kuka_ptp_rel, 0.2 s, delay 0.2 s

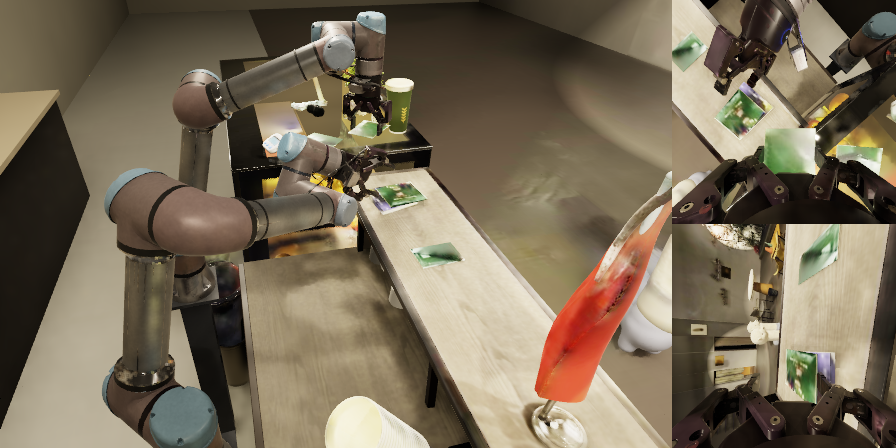R joints 129 -72 94 -168 -120 -71, 580 161 388, 88 6 -47, -47 -4 -88, 88. L joints 79 -76 54 -68 -91 -55, 579 330 465, 0 0 -100, -71 70 0, 81. Camera 131 -857 1019, 24 78 -58, 96 -28 1

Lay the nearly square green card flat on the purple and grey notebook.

R: PTP_REL {A1 0.03, A2 0.01, A3 -0.10, A4 0.17, A5 -0.06, A6 -0.16}
R: GRIP(87.2)
L: GRIP(41.0)
